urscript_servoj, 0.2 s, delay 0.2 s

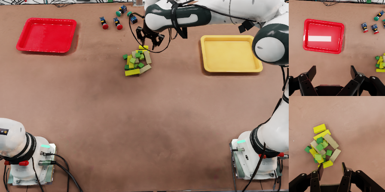R joints 26 30 19 -93 -1 123 68, 483 -40 172, -9 10 -99, -40 -91 -5, 52. L joints -8 3 3 -96 0 104 -7, 602 482 400, 8 -3 -100, 4 -100 3, 88. Camera -179 -14 1016, 41 0 -91, -2 -100 -1
servoj([0.4478, 0.5161, 0.3359, -1.6253, -0.0228, 2.1466, 1.1824]) # right
rq_move(103) # right
servoj([-0.1367, 0.0458, 0.0487, -1.6785, -0.0058, 1.8208, -0.1167]) # left
rq_move(0) # left

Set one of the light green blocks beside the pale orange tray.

servoj([0.5343, 0.6736, 0.3142, -1.4561, -0.0698, 2.1559, 1.2893]) # right
rq_move(102) # right
